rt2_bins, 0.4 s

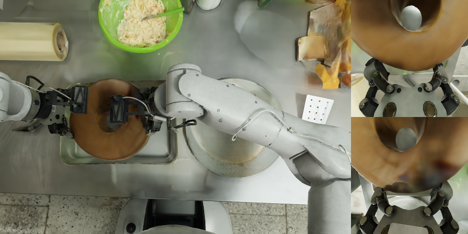R 383 105 109, -3 44 -90, 100 6 0, 120. L 369 298 108, 2 -44 -90, -100 -6 1, 120. Camera 244 14 822, 18 1 -98, 4 -100 0

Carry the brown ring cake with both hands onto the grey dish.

0 128 125 128 128 128 128 0 128 125 128 128 128 128 0
